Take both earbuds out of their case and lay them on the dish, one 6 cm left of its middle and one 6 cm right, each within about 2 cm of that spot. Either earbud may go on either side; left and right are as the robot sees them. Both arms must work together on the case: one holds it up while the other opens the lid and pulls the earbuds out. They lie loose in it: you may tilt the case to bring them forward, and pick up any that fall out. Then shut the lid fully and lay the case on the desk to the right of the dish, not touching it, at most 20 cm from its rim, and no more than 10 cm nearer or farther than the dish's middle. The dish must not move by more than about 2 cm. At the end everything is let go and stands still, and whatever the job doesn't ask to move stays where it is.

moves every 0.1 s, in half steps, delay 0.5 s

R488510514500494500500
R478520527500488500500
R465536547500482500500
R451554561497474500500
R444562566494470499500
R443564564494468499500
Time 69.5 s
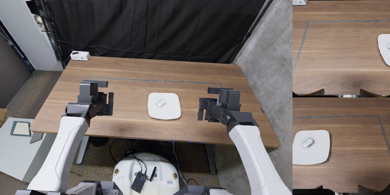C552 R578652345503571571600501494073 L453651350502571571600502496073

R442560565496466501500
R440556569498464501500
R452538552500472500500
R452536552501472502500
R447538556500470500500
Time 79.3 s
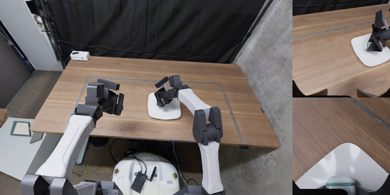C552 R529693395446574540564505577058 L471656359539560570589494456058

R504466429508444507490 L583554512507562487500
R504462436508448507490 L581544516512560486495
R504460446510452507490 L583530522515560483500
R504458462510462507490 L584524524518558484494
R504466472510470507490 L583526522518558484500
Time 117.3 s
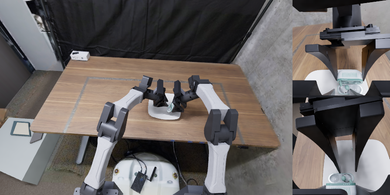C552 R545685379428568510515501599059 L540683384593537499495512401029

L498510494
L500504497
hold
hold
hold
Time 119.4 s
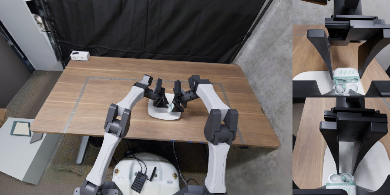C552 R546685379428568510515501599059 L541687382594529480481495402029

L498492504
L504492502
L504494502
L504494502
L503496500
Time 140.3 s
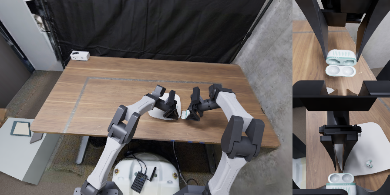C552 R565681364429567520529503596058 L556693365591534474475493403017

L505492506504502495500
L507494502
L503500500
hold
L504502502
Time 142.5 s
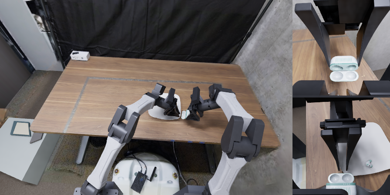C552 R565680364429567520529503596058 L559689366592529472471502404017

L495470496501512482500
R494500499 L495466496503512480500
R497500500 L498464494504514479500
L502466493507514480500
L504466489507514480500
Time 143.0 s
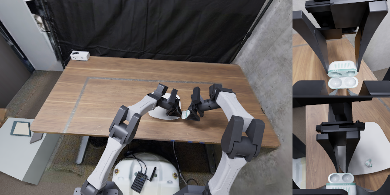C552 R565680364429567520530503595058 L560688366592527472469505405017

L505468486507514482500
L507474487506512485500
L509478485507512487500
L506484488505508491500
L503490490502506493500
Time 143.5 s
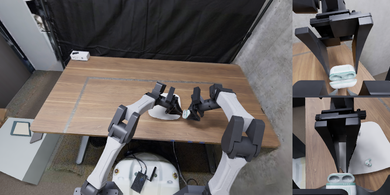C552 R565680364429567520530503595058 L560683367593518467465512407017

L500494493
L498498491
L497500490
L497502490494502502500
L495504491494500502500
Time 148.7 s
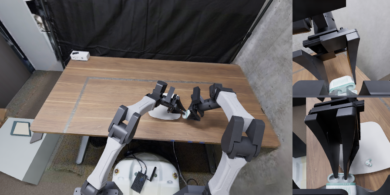C552 R565680363429568519529503596058 L563678365592510461460523411017

R503506500 L499494496
R503506500 L499494496
R501504502 L499494496
R503504500 L493492498500504497492
R504504502 L488490501499506496492
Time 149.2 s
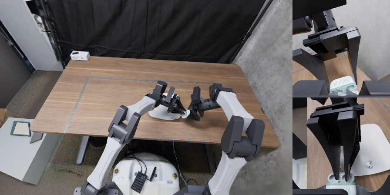C552 R565680364428566519529504596058 L563678365592510461460523411017

R504504502 L480490503496506495500
R501504502 L470490508492504496500
R501504502 L461494515489500499500
R503504500 L453500518486498501500
R503504498 L463504514486494508500
R503504498 L475504507489492511500
R500504497 L484512499485488519500
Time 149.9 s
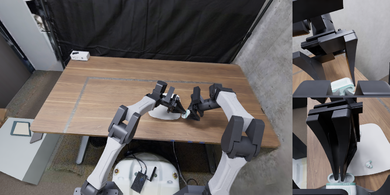C552 R565680364428566519529503596058 L562677364590507458458522412010

R500504497 L486514501484482525500
R500504497 L489518506482476532500
R500504497 L489518506483474533500
L491508505486478528500
L492504503488480527500
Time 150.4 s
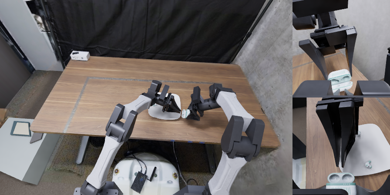C552 R565680364428567520529503596058 L556679366591507460459513409009

L496500501490482526500
L499500498488482527500
L502494496490484523500
L503490498490484520500
L503488500492484519500
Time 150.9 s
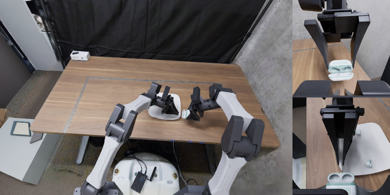C552 R565680364428567519529503596058 L554686367593518469469499405009

L500484500495488516500
L497480500499490511500
L497478500499494508500
L499474498500494507500
L499474498501496504500
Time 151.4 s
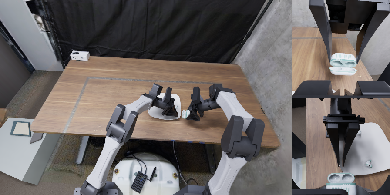C552 R565680364428567519529503596058 L555690367593526475477489403009

L499474498501496504500
L499476498
L500484497
L502496499
L500506500
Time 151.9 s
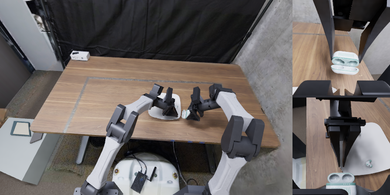C552 R565680364428567519529503596058 L554690367593529477480487403009

L500508500
L500506503
L500504503
L500504503
L500504503
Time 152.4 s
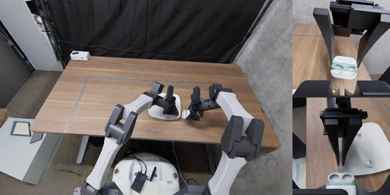C552 R565680364428567519529503596058 L554687366593531478481488403009

L501504502
L501504502
L500504503
L510506500504500502500
L522510499508498504500
L528510496511498504500
L534510494512500503500
L532504498513500500500
L526500505514500499500
L519494511512500493500
L514486515513502490500
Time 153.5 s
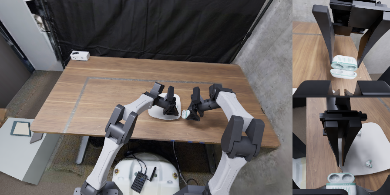C552 R565680364428567519529503596058 L556687366592533479482488402009

L509480515512504486500
L505478514509508483500
L506472511508510481500
L506470505507512480500
L508468507509512478500
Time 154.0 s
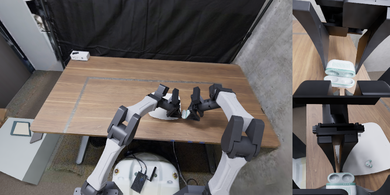C552 R565680364428567519529503596058 L559688364591535479481491402009

L509466505510514477500
L512466506513514477500
L514466505514514476500
L518466504516514478500
L518468504516512478500
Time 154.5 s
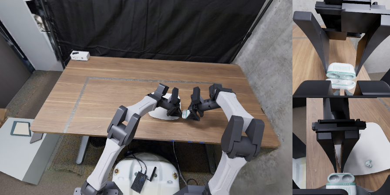C552 R565680364428567519529503596058 L560686364592531477478493403009

L515474503514510482500
L514474505514510482500
L511478504512510483500
L510480503511508484500
L510482503510508487500
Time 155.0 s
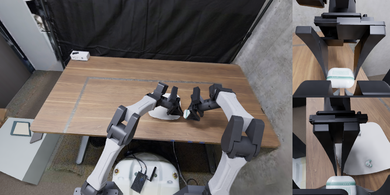C552 R565680364429567520529503596058 L561683364593526474475496403009

L508486501509508488500
L506490501505506491500
L504494502505504494500
R497498500
R496498498 L500504500
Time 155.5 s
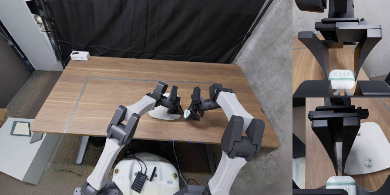C552 R566681364429567520529503596058 L561681365594523474473501404009

R496498498 L500506500
R496498498 L500508500
L500508500
L500508500
L500508500
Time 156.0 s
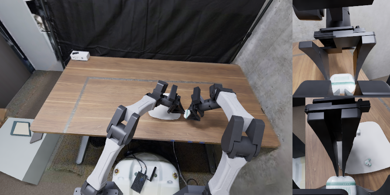C552 R566681364429568520529503596058 L562679365594520472471505405009

L500508500
L494508505
L490508510498496501500
R509502508500506500490 L483508518498494501500
R521506517500512500490 L479508521498494501500
R537514532499520498490 L478510524496488505500
R555522549499526496490 L480512526495482509500
R573526562502532493490 L480516533491470515508
R586522573505536491490 L478520537489458519508
R591512582510538487490 L475518542488450524513
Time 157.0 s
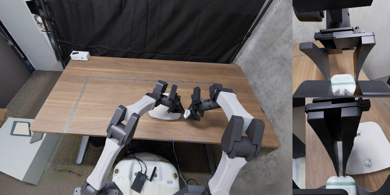C552 R565680364428567520530504595058 L562678366594519473471506405009

R591508586511538484490 L475500550490444526507
R593510588509538483490 L477472555495440524513
R596514585508538481490 L479458554499440521508
R598516581508538481490 L476456554499438521514
R600516577505538481490 L476464551497438522508
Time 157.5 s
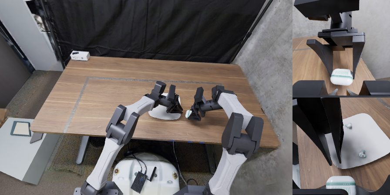C552 R572686369430566527545511589058 L559686369595525483483498401019

R587514567507534482490 L477474545494438525513
R577512557507528482490 L475482540491438525507
R561512544508520484490 L471482540490438526514
R555510539508516484490 L466476541490438526508
R550512535509514483490 L466470544490438526513
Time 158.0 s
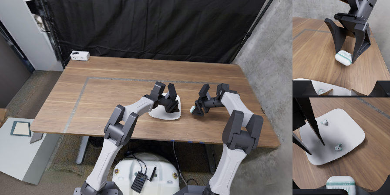C552 R583690380438568539560511579058 L556687379591539512515495401042

R549514531509512483490 L465478542490438526507
R546518527508512484490 L463496534485442527512
R544528521506510485490 L458520525482444529506
R542536515503510488490 L459552512480456526506
R540540512501510489490 L458572497478466524500
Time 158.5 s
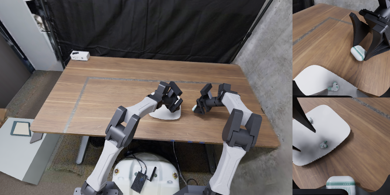C552 R587694384442569543567510574058 L554687387578550538545496411060

R539536511500510487490 L461570489479476521500
R540528512503510488490 L469560489483484518500
R540524512503508488490 L474548490487488513500
R540524512505508486490 L479542489489490511500
R540526512503508488490 L480542487490492510500
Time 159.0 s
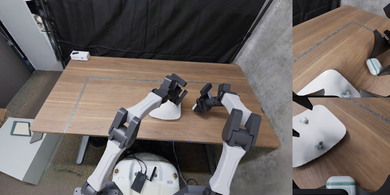C552 R588696386443569545567507573058 L553681394562555555566500425073

R539524511503508488490 L480542487490492510500
R540520512503508488490 L480542487490492510500
R539516511503508488490 L481540489490492510500
R540514509503508488490 L481538489490492510500
R540514509503508488490 L481538489490492510500
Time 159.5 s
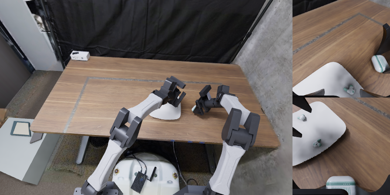C552 R588699386443569545568508573058 L551686394559559556569500428073

R540514509503508488490 L481538489490492510500
R535514509501508489490 L483536488492494509500
R524512505501506492490 L487532487492496509500
R510506503501502494490 L491522489492498506500
L495508494
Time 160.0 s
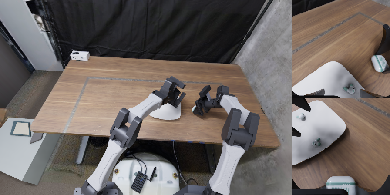C552 R588699386444569546568507573058 L551686394558559556570500428073

R498498501 L499496498
R497496502 L501490502
R496496501 L502488503
R496496501 L502488503
R496496501 L504488505
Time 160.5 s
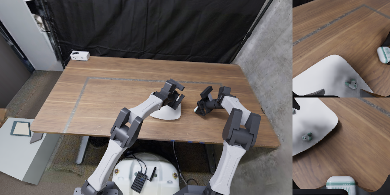C552 R593702387449571548571503570058 L549692392553564555572500430073

R496496501 L504488505
R496496501 L504488505
R498496501 L504488505
L504488505
L502490503
L501494502
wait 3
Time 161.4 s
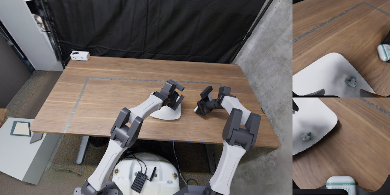C552 R593702387449571548571503570058 L549692392553565555572500430073

R498498501500500500516 L505502504
R498498501500500500516 L513506507
R498498501500500500513 L517512509
L520526507
L517540499
L518546497495500504500
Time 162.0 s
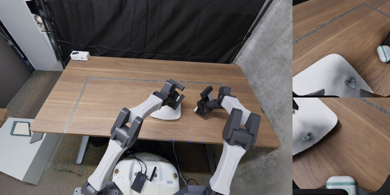C552 R593702387449571548571503570060 L549691392553564555572500430073

R502486499 L512544496495500504500
R505476496 L509536498
R506464495 L506532501
R507456492 L506528501
R509450488 L504530499
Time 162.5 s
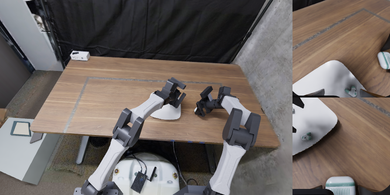C552 R593702387449571548571503570074 L552692395555562556572500430073

R511444484 L506532501
R520426477 L506526501
R529408472 L504524502
R526410478507500500500 L507518502
R524408479509500498500 L507516502
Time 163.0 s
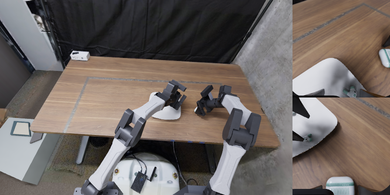C552 R593699387449572547571504571074 L553696395554563555571499430073

R519416478507498500500 L507516502
R513424477 L507516502
R513428477 L505514504
R511436479 L504508505
R510438480 L502502503
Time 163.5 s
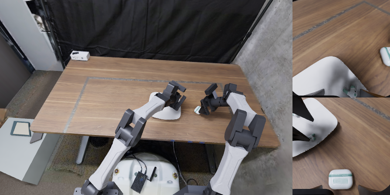C552 R598692384449572547572505570074 L553697395554564554571499430073

R509440483506498498500
R508440484506498498500
R509440485509498498500
R510440487509500498500 L498504497
R510442487509500498500 L498504497
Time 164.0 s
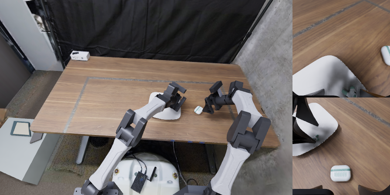C552 R600686381449572546571506570074 L554699395554564555572499430073

R508446491509500498500 L498504497
R505450491509498498500 L498504497
R502454493509498498500 L498504497
R502454493509498498500 L498504497
R504456495509500498500 L498502497
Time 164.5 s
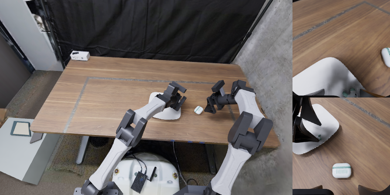C552 R601683380448573546571506570074 L554699395554563556572500430073

R505456496508500497500
R505460496508500497500
R503472498
R500492497
R499506498
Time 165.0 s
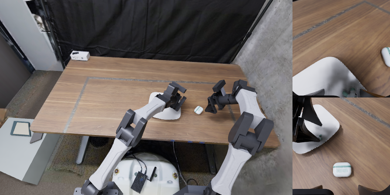C552 R601682379448572545571507570074 L554699395554563555572500430073

R499512498
R500512500
R500510500
R500510500
R500510500
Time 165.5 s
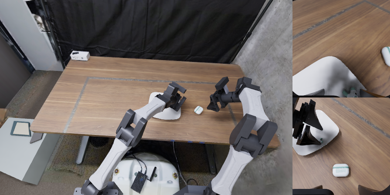C552 R602675379449571549571502571074 L554699395554563555572500430073

R500510500
R500510500
R500510500
R500510500 L499498498498500501489
R500510500 L500498500498500501489
R500508500 L500498500498500501495
R500508500 L500498500500500500506
R500508500 L501496502
R500508500 L502496503
R500508500 L502494503
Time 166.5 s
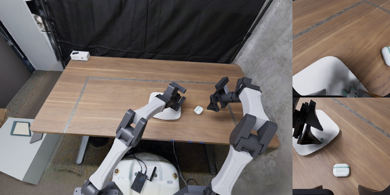C552 R602675379449571549571502571074 L554700395554564555572500430056

R500506500 L501494502502500499489
L501496502502500499489
L501496502
L501496502
L501496502
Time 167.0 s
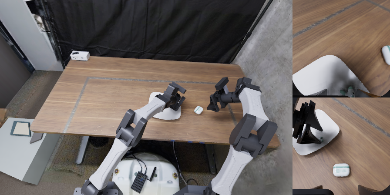C552 R602676379449571548571503571074 L554700395554564555572499430062

L501496502
L501496502
L501496502500500500490
L501496502502500499490
L501496502
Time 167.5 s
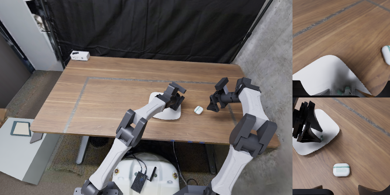C552 R602676379449571548571503571074 L554700395554564555572499430051

L501496502
L501496502
L501496502
L501496502
L501496502500500500490
L501496502500500500490
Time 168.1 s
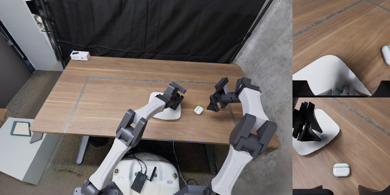C552 R602676379449571548571503571074 L554700395554564555572499430041

L501496502
L501496502
L501496502
L501496502
L501496502
hold
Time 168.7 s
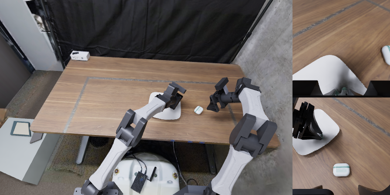C552 R602676379449571548571503571074 L554700395554564555572499430032

hold
L499506498
L498508497
L498508497
L498510497
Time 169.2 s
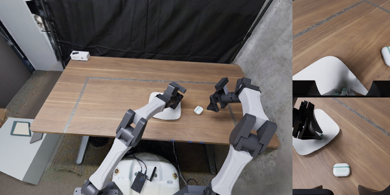C552 R602676379449571548571503571074 L554699395554563555572500430031

L498510497
L498510497
L498508497
L499508498
L499508498
L499508498
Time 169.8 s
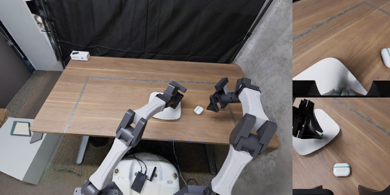C552 R602676379449571548571503571074 L554698395554563555572500430031

L499508498
L500506500
L499506498
L500506500
L500506500
L500506500
L500504500
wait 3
L501496502502500499519
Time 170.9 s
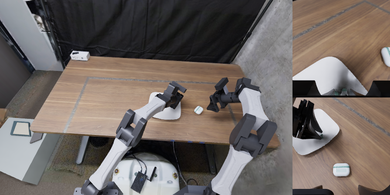C552 R602676379449571548571503571074 L554699395554564555572500430031

L502492503503500498519
L505480506505500496510
L507470510506500495500
L513448513510502493500
L516428518513502490500
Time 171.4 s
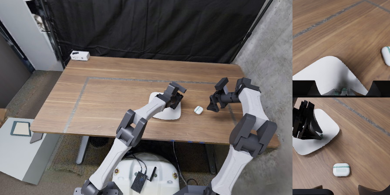C552 R602676379449571548571503571074 L554699395554564555572499430040

L507414512511502491500
L494412502506502495500
L471408492
L456388486
L437376480506498495500
